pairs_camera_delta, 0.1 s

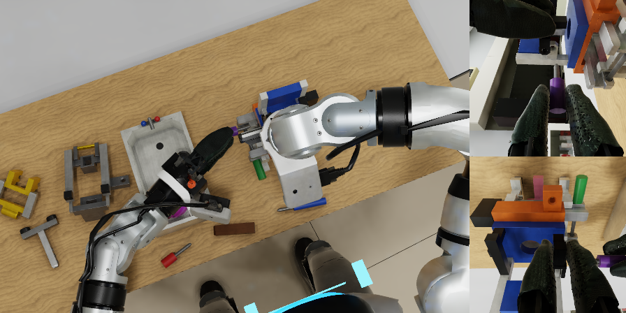R 57 -25 816, -7 2 100, -95 30 -8, 10. L -15 -27 832, 68 -71 20, 0 26 96, 12. Camera 951, 0 -26 -97

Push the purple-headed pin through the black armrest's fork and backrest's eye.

R: position x=+0 y=+1 z=+1 rotation rx=+0.0 ry=+0.1 rz=-0.1 grip=-10 | L: position x=+0 y=+0 z=+0 rotation rx=+0.0 ry=+0.1 rz=+0.0 grip=-12
